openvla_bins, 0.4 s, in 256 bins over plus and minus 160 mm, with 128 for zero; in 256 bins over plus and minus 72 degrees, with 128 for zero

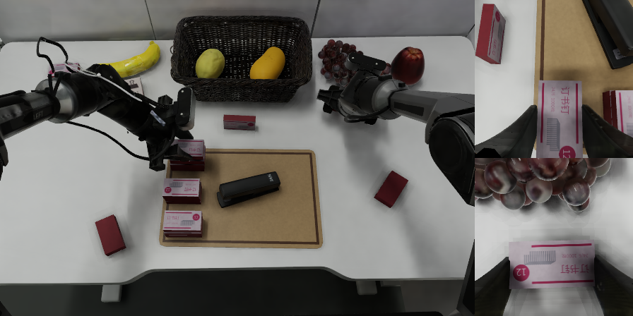R 248 -112 824, 18 -2 98, 93 31 -17, 68. L -99 -21 713, 51 37 78, -2 91 -42, 36. Camera 699, -1 -45 -89

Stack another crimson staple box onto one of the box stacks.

129 128 128 128 128 128 142 128 129 128 128 128 128 61
